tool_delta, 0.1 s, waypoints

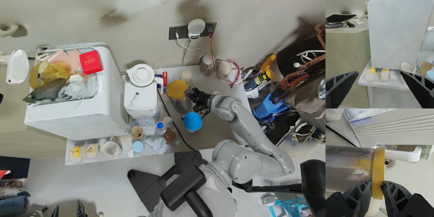R 133 823 402, -67 52 53, -44 -86 28, 19. L -386 775 -133, -25 25 93, 97 1 25, 79. Camera 1033, 0 94 35, 100 0 0

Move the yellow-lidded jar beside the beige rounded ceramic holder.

R496515486500500500481
